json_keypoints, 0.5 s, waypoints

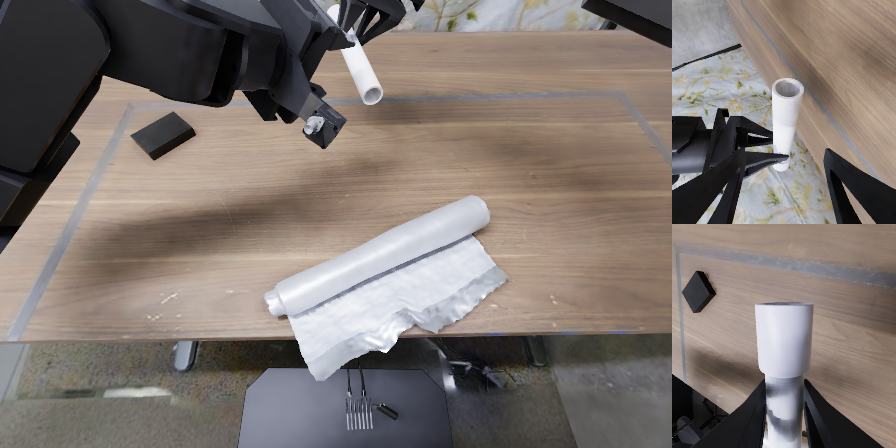R 655 13 184, 5 46 -89, 23 -87 -43, 26. L 545 36 210, 61 -62 -49, -15 52 -84, 61. Base. Camera 219 25 412, 51 1 -86, 1 -100 0
{"right": {"points": [649.2, -41.6, 291.1, 649.9, 33.3, 194.5, 660.5, -7.0, 174.4]}, "left": {"points": [471.7, 110.9, 268.8, 539.1, 57.2, 176.0, 551.3, 15.6, 244.1]}, "base": [0.0, 0.0, 0.000]}

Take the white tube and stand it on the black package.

{"right": {"points": [649.2, -39.9, 295.9, 651.9, 30.4, 197.1, 660.2, -0.4, 181.7]}, "left": {"points": [472.1, 105.7, 268.0, 540.0, 51.0, 176.3, 551.1, 9.6, 244.6]}}
